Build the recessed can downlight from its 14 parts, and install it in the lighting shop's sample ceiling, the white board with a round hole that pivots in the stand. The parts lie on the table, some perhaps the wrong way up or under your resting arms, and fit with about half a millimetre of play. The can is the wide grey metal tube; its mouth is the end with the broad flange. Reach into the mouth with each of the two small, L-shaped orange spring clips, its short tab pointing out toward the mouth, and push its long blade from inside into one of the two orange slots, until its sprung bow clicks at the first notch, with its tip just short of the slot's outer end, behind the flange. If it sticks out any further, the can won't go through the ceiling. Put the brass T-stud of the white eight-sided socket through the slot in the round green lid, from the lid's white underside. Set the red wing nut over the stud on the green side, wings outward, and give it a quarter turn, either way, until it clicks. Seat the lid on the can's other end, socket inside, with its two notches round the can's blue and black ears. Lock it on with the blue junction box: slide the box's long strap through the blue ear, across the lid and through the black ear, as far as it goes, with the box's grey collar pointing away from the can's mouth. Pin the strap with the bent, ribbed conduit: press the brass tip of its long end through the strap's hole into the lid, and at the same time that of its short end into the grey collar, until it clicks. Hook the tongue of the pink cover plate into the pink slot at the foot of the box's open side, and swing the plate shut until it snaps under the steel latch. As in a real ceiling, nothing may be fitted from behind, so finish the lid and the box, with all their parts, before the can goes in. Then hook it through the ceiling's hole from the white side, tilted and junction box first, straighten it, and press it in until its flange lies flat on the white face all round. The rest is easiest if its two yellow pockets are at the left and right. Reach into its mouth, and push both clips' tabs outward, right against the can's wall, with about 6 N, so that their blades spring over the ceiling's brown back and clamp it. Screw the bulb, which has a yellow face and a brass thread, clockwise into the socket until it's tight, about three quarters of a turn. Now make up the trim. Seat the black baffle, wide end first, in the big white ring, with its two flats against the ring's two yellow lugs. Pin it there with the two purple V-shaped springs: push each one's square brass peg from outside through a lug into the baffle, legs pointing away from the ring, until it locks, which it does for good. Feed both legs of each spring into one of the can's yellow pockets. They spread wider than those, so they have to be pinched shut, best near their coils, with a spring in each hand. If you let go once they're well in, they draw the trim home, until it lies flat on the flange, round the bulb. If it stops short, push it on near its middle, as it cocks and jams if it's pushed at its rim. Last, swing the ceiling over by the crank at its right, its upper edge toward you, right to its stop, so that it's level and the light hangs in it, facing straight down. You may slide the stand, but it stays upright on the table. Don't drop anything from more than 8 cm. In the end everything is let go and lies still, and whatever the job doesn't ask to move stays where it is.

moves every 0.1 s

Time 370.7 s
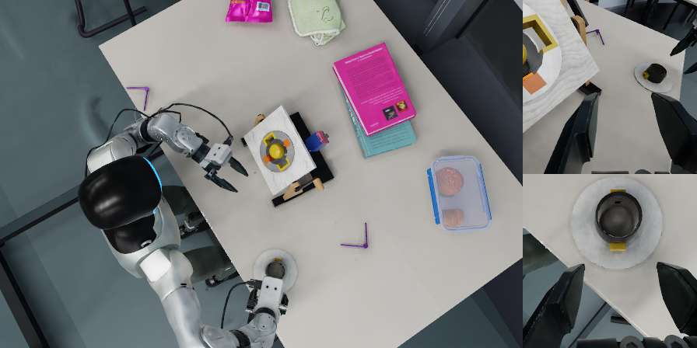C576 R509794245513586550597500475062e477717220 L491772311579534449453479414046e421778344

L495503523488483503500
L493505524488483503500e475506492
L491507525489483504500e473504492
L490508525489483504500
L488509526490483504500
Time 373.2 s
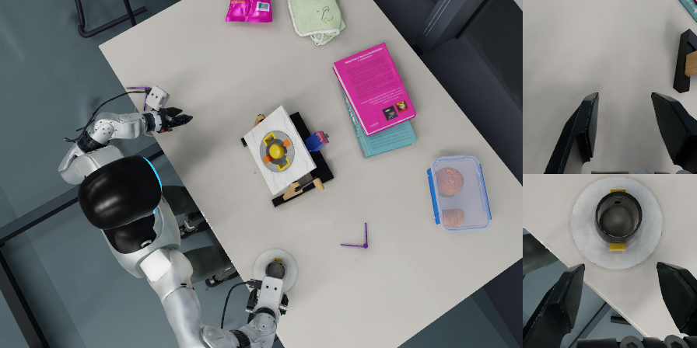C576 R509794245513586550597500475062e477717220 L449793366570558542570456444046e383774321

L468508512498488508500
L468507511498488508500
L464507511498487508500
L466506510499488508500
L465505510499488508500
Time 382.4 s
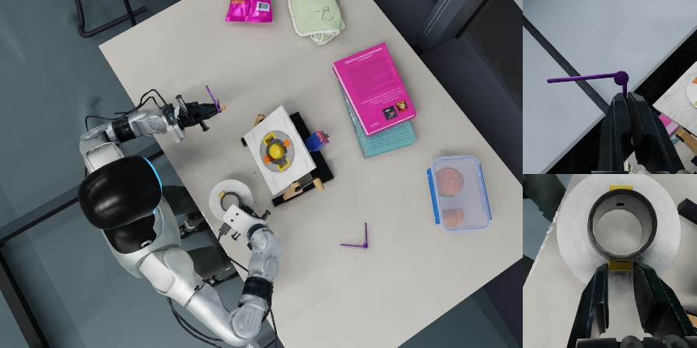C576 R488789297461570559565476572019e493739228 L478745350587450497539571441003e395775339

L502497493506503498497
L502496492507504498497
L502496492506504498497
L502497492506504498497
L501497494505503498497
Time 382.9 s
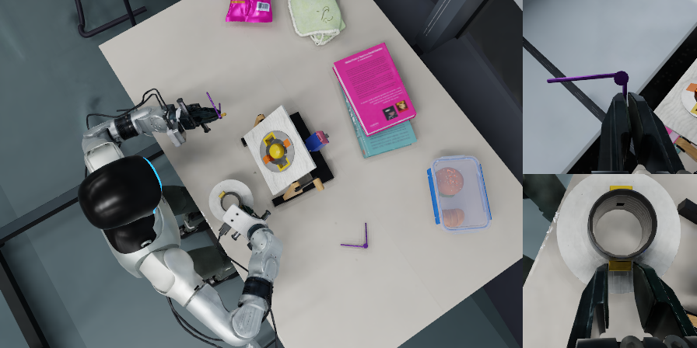C576 R488789297461570559565475572019e493739228 L479744346585449487537576446003e397775340

L501498497503501499497
L501498500
L501497501
L500497501
L500497501
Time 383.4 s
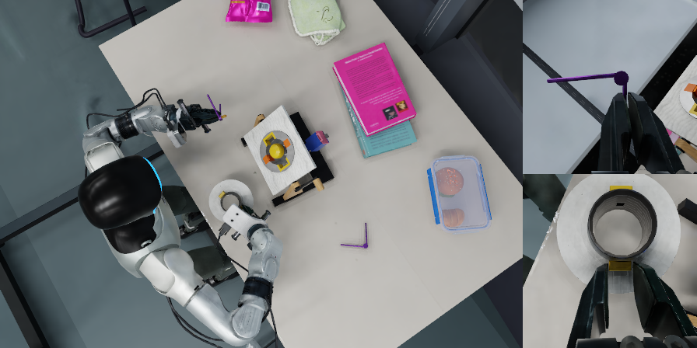C576 R488789297461570559565475572019e493739228 L479744345585449486537577448003e397775341

L500497501
L500498501
hold
L500498492506504498497
L501498484513507496497
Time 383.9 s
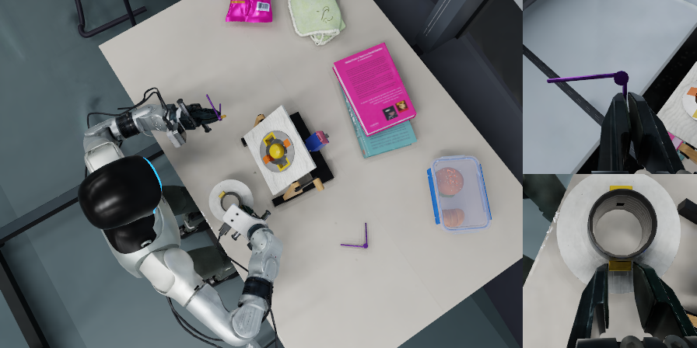C576 R488789297460570559565475572019e493739228 L479743344583447481538578450003e398775342

L501501478519509496497
L501504477521509497497
L499506477521509498497
L499507478521508498497
L499508479521508498497
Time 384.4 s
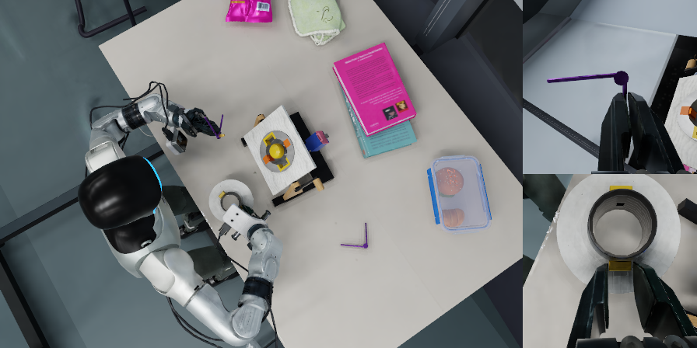C576 R488789297460570559565475572019e493739228 L479743333575453454537588470003e403773346

L499508480521508497497
L498509482521507498497
L497511484521507498497
L497511485521506498497
L497512486521506498497
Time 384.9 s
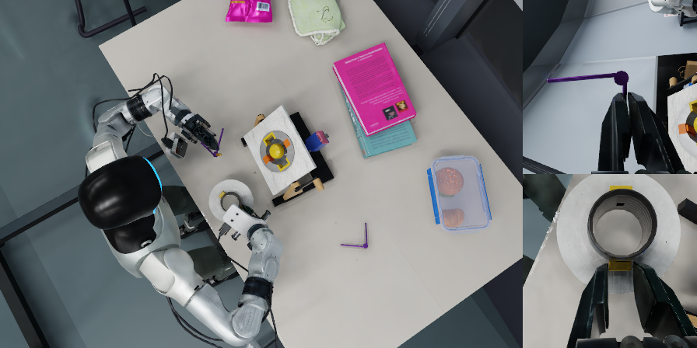C576 R488789297460570559565475572019e493739228 L478746325567466434539592492003e407771350

L497513487521506498497
L496513487522506498497
L496514488522506499497
L496515489522506499497
L496516491522505499497
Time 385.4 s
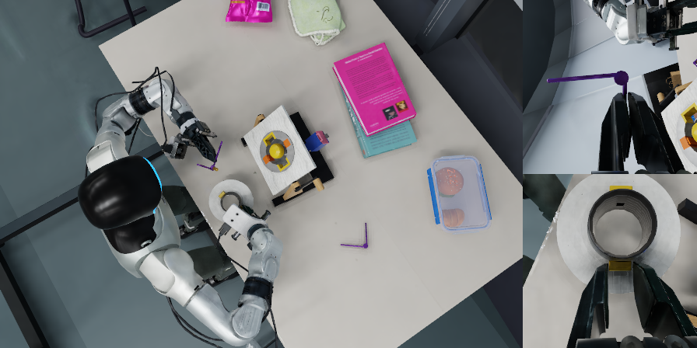C576 R488789297460570559565475572019e493739228 L476752318557491418542589520003e411767354

L496517492522505499497
L496517494522504499497
L497517495522504499497e500485509
L496518496522503499497e498482510
L497519496522503500497
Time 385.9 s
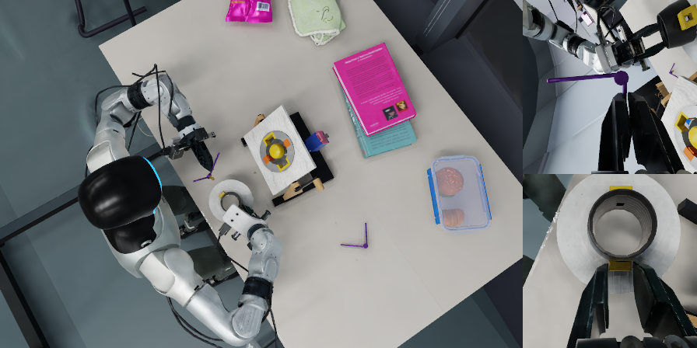C576 R488789297460570559565475572019e493739228 L473759315551517416545578543003e412762357

L497518497521503500497
L497519500522502500497
L496521501522502501497
L496521502523501501497e498481507
L495521502523501501497e496480506
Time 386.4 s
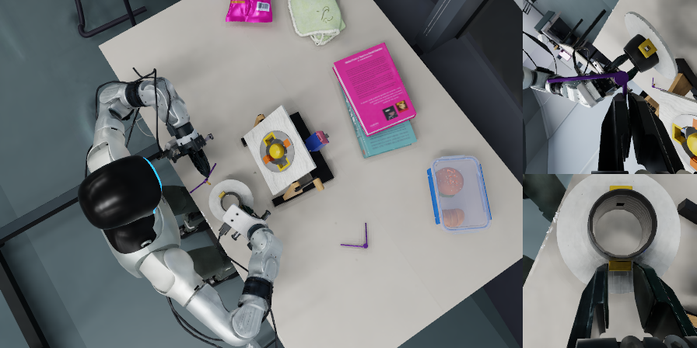C576 R488789297460570559565475572019e493739228 L470768313545548425548558566003e413756360

L495521502522500500497
L501518498514500500497
L506514497507499500497
L509510497503499500497
L510508499
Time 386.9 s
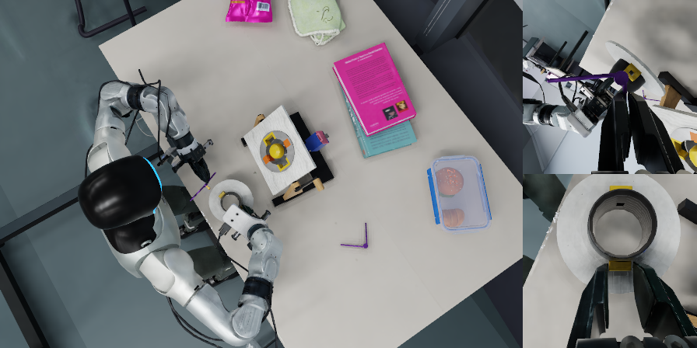C576 R488789297460570559565476572019e493739228 L470775311543560433550546573003e414754360

L511507501502498499497
L511506501501497499497
L511506502501497500497
L511505502
L511505502
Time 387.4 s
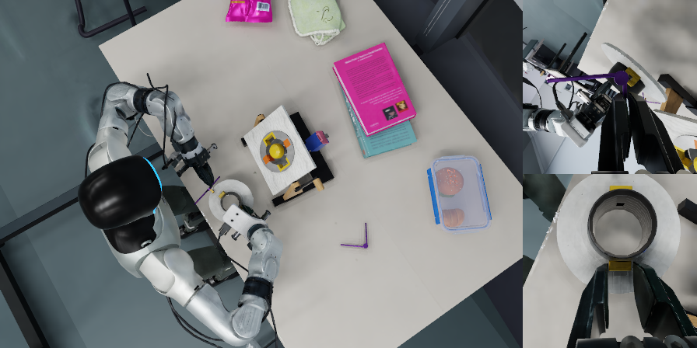C576 R488789297460570559565476572019e493739228 L472778309543561433550545574003e417756360

L508503503
L507501504500497499497
L506500505500497499497
L506499505
L505499504
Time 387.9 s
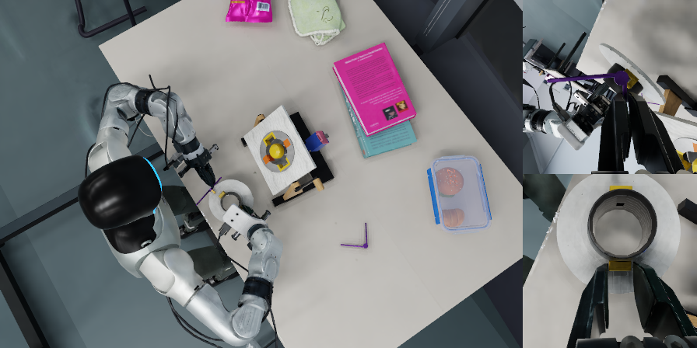C576 R488789297460570559565476572019e493739228 L472779309543561434549546574003e418757360

L505499504
L505499503
L504499503
L502499502
hold
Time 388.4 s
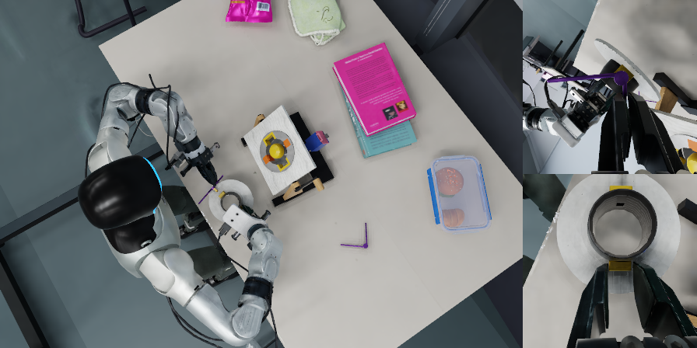C576 R488789297460570559565476572019e493739228 L474779310545561434548546575003e418757360

hold
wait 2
L501502499501501500497
L503505498
L504508497502500501497
L502508498
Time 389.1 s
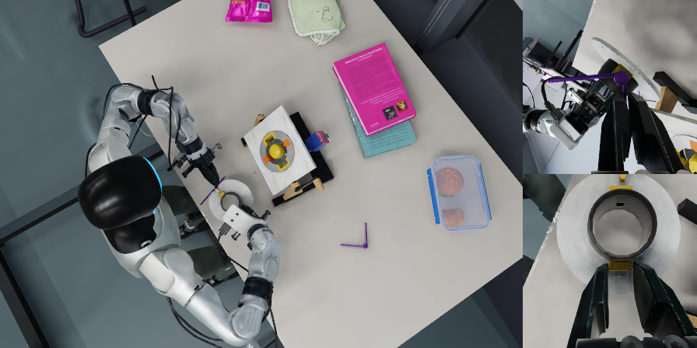C576 R488789297460570559565476572019e493739228 L475779310545562435548544576003e419758359

L501505499
L500502499
hold
L499502499
L499502499
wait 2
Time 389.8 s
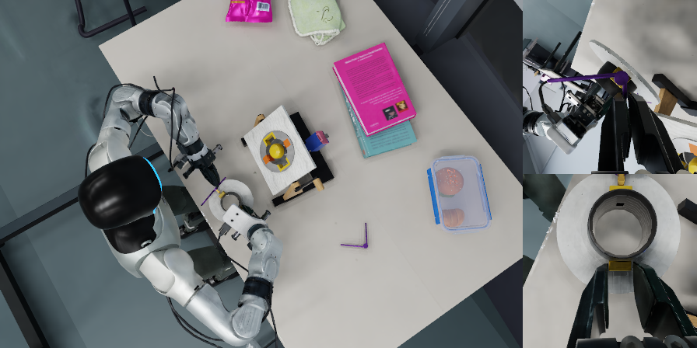C576 R488789297460570559565476572019e493739228 L475780310545562436548544576003e420758359

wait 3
L500501499
hold
hold
L502500498
L504501496
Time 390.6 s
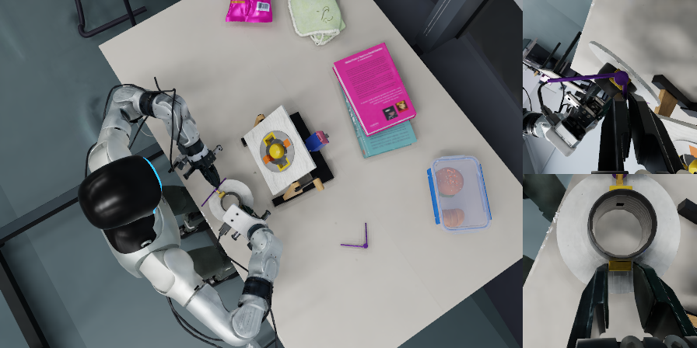C576 R488789297460570559565476572019e493739228 L476781309545562436548544576003e420758359

L506501495
L507501495
L506502495
L506502495
L504501497
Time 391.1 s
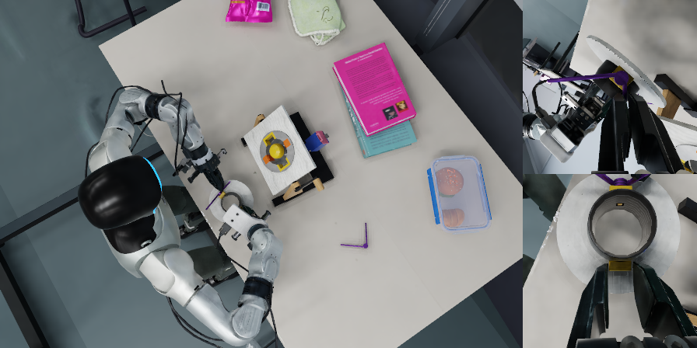C576 R489789296461571559565476572019e493739228 L478782307545562436548544576003e423759358

L502500498
hold
hold
hold
hold
hold
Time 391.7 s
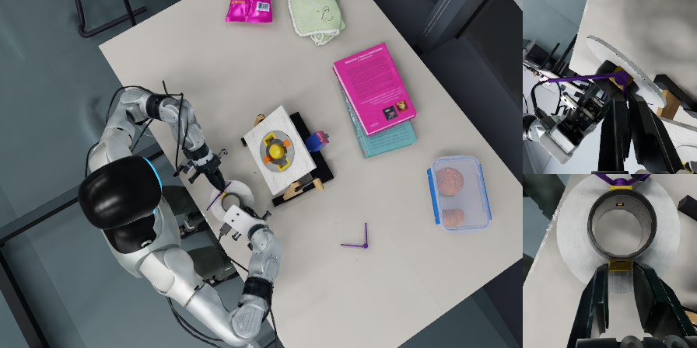C576 R489789296461571559565476572019e493739228 L478782307545563436548544576003e424759358

hold
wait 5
R498499502 L502500498
R496499503 L503500497
R495498504 L504501497
R494497505 L505501497
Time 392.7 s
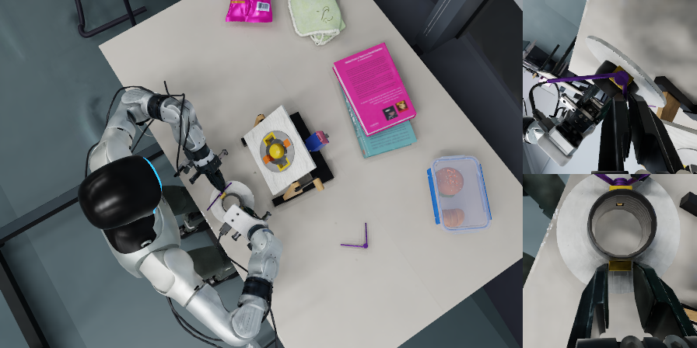C576 R489790296462572558566477572019e493739228 L479782307544564437547544576003e425759358

R493496507 L506499496
R492495508 L507499495
R492494508503498500490 L506498496
R491493508503497500490 L505497496
R491492509504496501490 L505496496
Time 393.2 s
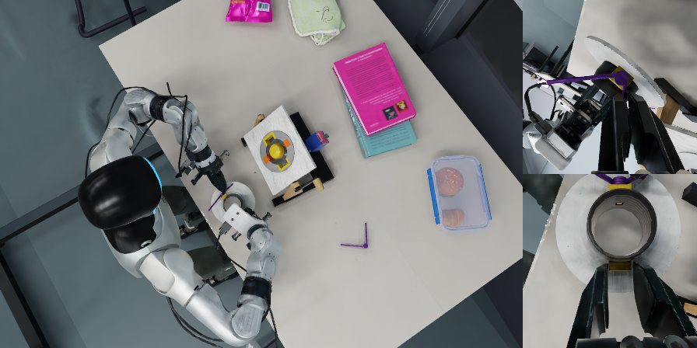C576 R490790296465574557568479570019e493739228 L479783307543565437547543577003e426760358

R491492508505496501490 L504496496
R492493507505496501490 L502496498
R494493505505496501490 L500495499
R496494503505496501490 L498494501
R499495502504497501490 L497495502
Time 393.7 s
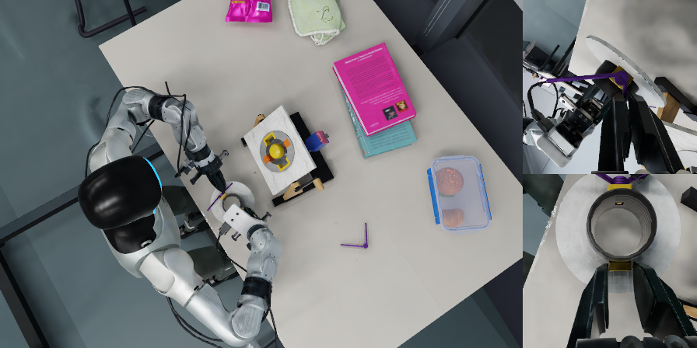C576 R489790296463573558566477571019e493739228 L479782307544564436547544576003e425760358

R500496501503497501490 L496495502
R503499499 L496497504
R503500498 L497498503
R503501498 L498500503
R503502498 L498502503
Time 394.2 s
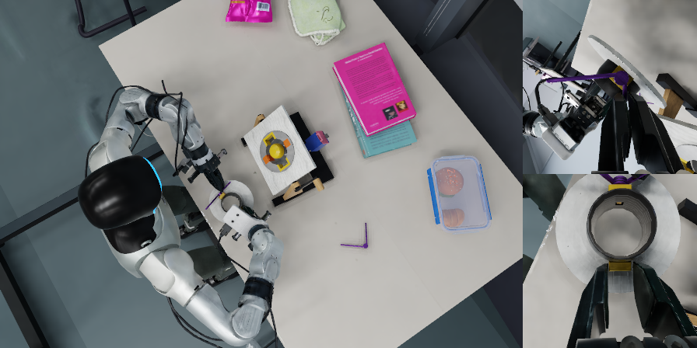C576 R489789296460570559564475572019e493739228 L478781307544561435548545575003e423759358

R503502497 L498502503
R504502497 L498502503
R504502498 L499502503
R504502497 L499502503
R504503498 L499502503
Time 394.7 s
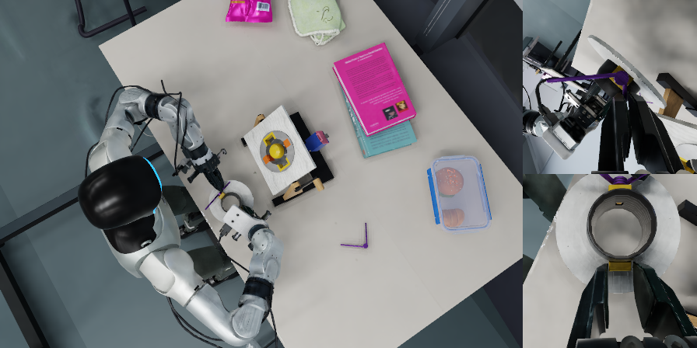C576 R489788296460570559564475573019e493739228 L478781307545561435548545575003e423759358

R503502498 L499502503
R503502498 L499502502
R503502497 L499502502
R503502497 L499502502
R503502498 L499502502
R502502498 L500501501
R502502498
R502502498
R502501499
R501501499
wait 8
L497500502501500502497
L495499504502499503498
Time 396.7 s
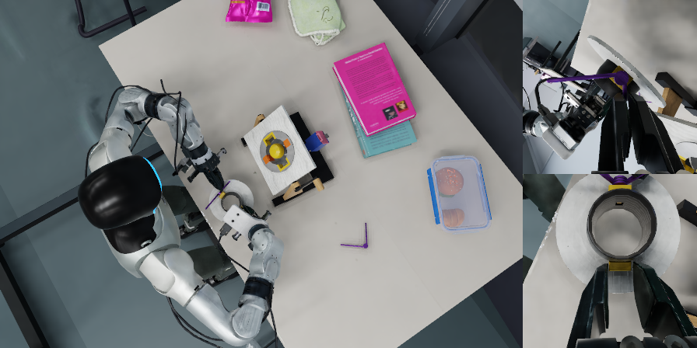C576 R489788297460570560564475572019e493739228 L478781307545561435548544576003e423759359

R501501498 L495499503
R502502497 L494500504502500503497
R503503497 L492500505502500503498
R503504496 L493501505502500503497
R505505495497502499490 L495502504
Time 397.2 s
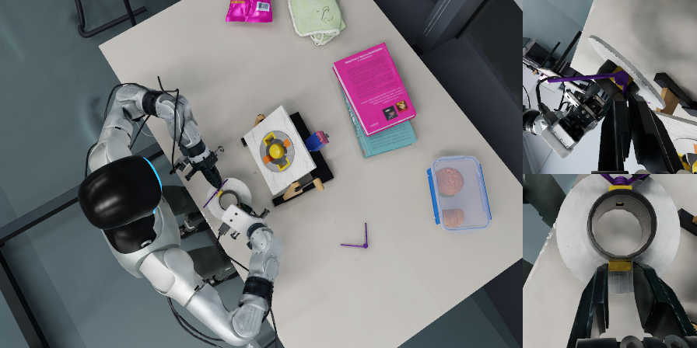C576 R487787298458568561563473573019e493740228 L477779308544563436546545576003e422757360

R506506495497502499490 L496503503
R506506495497502499490 L496503503
R506506495496502499490 L496503503
R506506495496502499490 L496503503
R506506494496502499490 L497503503
R506506494497503499490 L497503503
R506506494497503499490 L497503503
R506506494496503499490 L497503503
R506506494496502499490 L497503503
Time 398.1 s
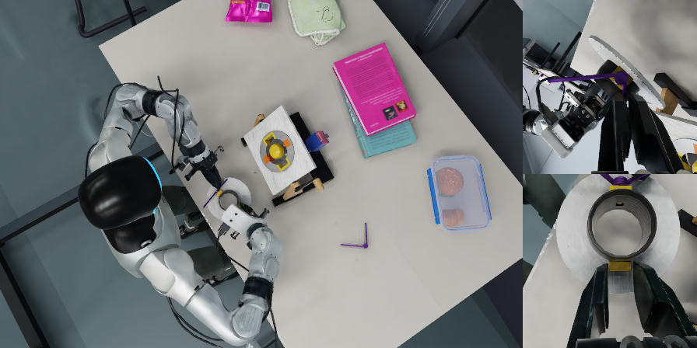C576 R487787298458567561563473573019e493740228 L476779308544563436547545576003e422756360

R506506494496502499490 L497503503
R507506494496502499490 L497503503
R507506494496502499490 L497503503
R507506494496502499490 L496501502504498502497
R506506495496503499490 L495499501506497502497
R506506494496503499490 L494500501505497502497
R506508493496503499490 L495501501502499502497
